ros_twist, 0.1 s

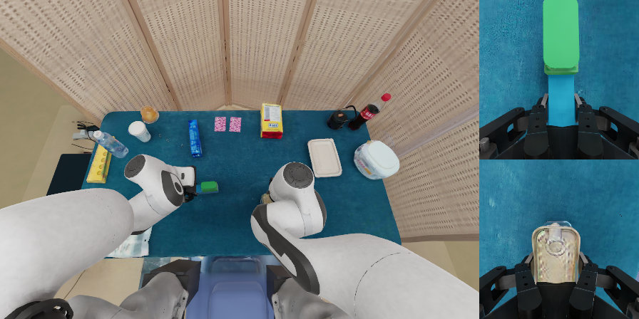R 352 -159 106, 0 -1 -100, -98 -21 0, 52. L 388 170 67, 3 -27 -96, -99 -12 0, 29. Camera 218 -21 853, 37 1 -93, 4 -100 1

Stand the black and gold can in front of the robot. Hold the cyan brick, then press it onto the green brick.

right_twist: {linear: {x: 0.041, y: 0.125, z: 0.001}, angular: {x: 0.02, y: 0.00, z: -0.03}}
right_gripper: {position: 0.012}
left_twist: {linear: {x: 0.000, y: 0.000, z: 0.000}, angular: {x: 0.00, y: 0.00, z: 0.00}}
left_gripper: {position: 0.000}
